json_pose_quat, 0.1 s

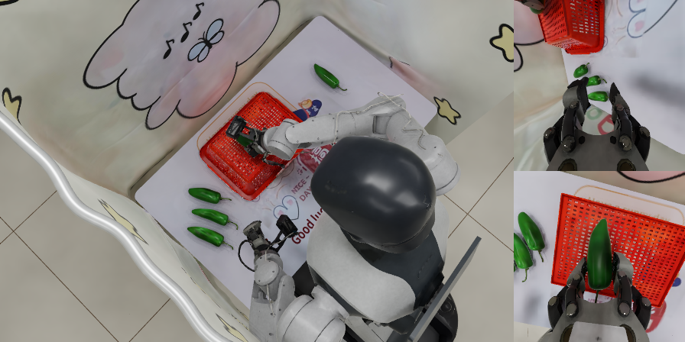R 459 -110 124, 50 9 -86, 18 -98 1, 46. L 265 105 132, 57 -40 -72, -76 7 -65, 34. Camera 133 265 1608, 16 -20 -97, -78 -62 0
{"right": {"position": [0.459, -0.110, 0.124], "rotation": [0.021, -0.961, -0.088, -0.260], "gripper": 0.046}, "left": {"position": [0.265, 0.105, 0.132], "rotation": [0.109, -0.579, 0.724, -0.360], "gripper": 0.034}}

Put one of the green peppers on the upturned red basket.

{"right": {"position": [0.458, -0.109, 0.122], "rotation": [0.022, -0.962, -0.088, -0.257], "gripper": 0.056}, "left": {"rotation": [0.109, -0.579, 0.723, -0.361], "gripper": 0.035}}
